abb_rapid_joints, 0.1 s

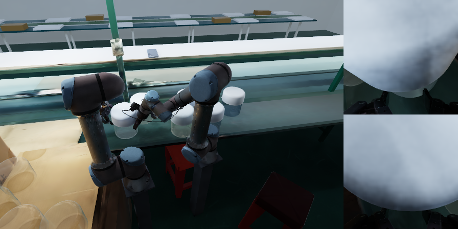R joints 116 -93 139 -164 -84 160, 337 120 115, 35 30 -89, 74 -67 7, 61. L joints 92 -80 114 -112 -119 -38, 450 252 117, -15 -48 -86, -72 66 -24, 60. Camera -662 319 969, 72 -33 -61, -41 -91 0
T_ROB_R: MoveAbsJ [116.4,-92.7,139.2,-163.6,-83.8,160.1], vmax, fine, tool0;
T_ROB_R: g_MoveTo 60.6;
T_ROB_L: MoveAbsJ [92.2,-80.0,113.9,-112.0,-119.0,-38.1], vmax, fine, tool0;
T_ROB_L: g_MoveTo 59.8;

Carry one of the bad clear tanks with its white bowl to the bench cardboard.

T_ROB_R: MoveAbsJ [116.4,-92.9,139.0,-163.8,-83.7,160.0], vmax, fine, tool0;
T_ROB_R: g_MoveTo 59.6;
T_ROB_L: g_MoveTo 60.3;
